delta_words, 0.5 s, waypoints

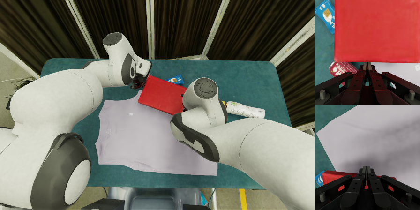R 147 765 301, 0 98 20, -36 19 -91, 1. L -73 761 424, 23 97 2, -35 10 -93, 1. Camera 868, 1 93 38, 100 -1 0

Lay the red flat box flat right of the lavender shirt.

R right 33 up 15 near 31 tipaway 4 ccw 2 tipleft 3 close 1 L right 85 up 3 near 63 tipnear 2 ccw 1 tipright 1 close 1
